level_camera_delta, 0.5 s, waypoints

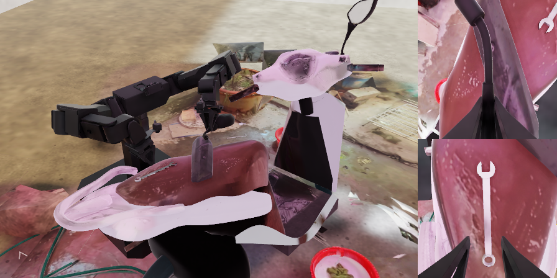R -219 832 1077, 32 95 4, 66 -19 -73, 40. L 2 801 1244, 2 85 -53, -94 19 27, 14. Base. Camera 1757, 0 56 83, 100 0 0

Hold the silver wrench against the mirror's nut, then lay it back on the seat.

R503499500499501500501 L499499500500500500486 B500500500
